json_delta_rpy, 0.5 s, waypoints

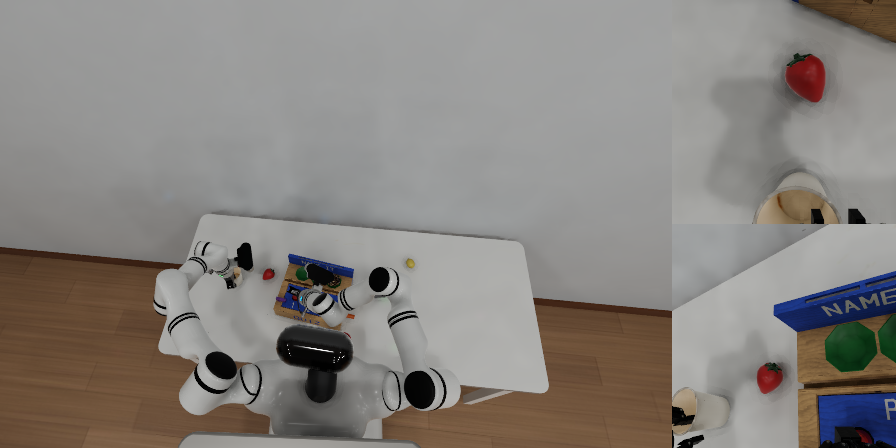R 360 123 122, 44 39 -81, -18 -85 -50, 0. L 411 368 70, 11 3 -99, -97 -23 -12, 25. Camera -112 -28 1396, 51 1 -86, 4 -100 1

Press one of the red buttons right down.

{"right": {"position": {"x": -0.9, "y": 0.3, "z": -9.5}, "rotation": {"roll": 0.0, "pitch": 0.1, "yaw": 0.0}}}
